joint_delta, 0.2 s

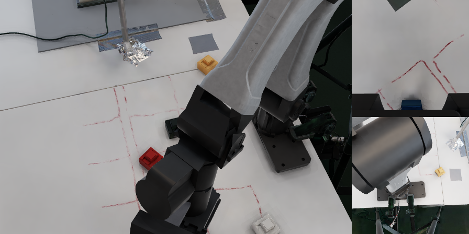R joints 32 84 43 -30 -5 -15, 213 138 20, 22 25 -94, 74 -67 0, 29. Camera 310 375 721, -16 -52 -84, -96 29 0

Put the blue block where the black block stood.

R501496507495500501527
